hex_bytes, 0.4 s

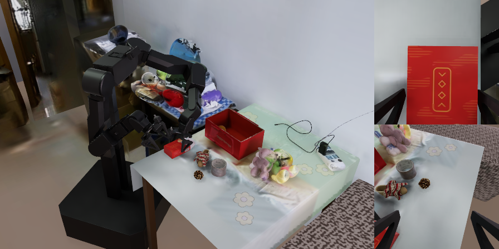R -117 1026 1349, 73 58 -36, -45 0 -89, 99. L -54 1194 1535, -33 90 -27, -63 0 78, 95. Camera 1230, 0 56 83, 100 0 0

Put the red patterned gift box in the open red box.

8008008008008008000208007FD80081281D8141E1
